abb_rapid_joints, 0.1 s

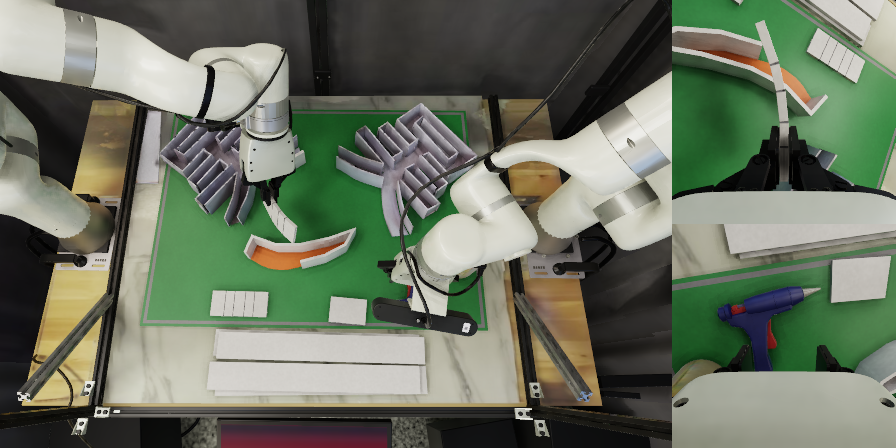R joints 25 -16 -28 -5 39 -52, -135 -199 100, 4 9 -100, 16 98 10, 63. L joints 17 9 -63 -27 69 -88, 25 87 145, -45 8 -89, -40 88 28, 7. Camera -332 -57 970, 34 1 -94, 0 -100 -1
T_ROB_R: MoveAbsJ [24.5,-15.7,-27.8,-5.4,39.1,-52.5], vmax, fine, tool0;
T_ROB_R: g_MoveTo 63.0;
T_ROB_L: MoveAbsJ [16.5,8.6,-62.6,-26.8,68.7,-88.3], vmax, fine, tool0;
T_ROB_L: g_MoveTo 6.8;

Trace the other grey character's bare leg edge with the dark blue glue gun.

T_ROB_R: MoveAbsJ [24.3,-14.3,-24.5,0.3,37.5,-66.2], vmax, fine, tool0;
T_ROB_R: g_MoveTo 64.4;
T_ROB_L: MoveAbsJ [15.7,3.7,-56.8,-18.7,61.4,-77.4], vmax, fine, tool0;
T_ROB_L: g_MoveTo 0.0;
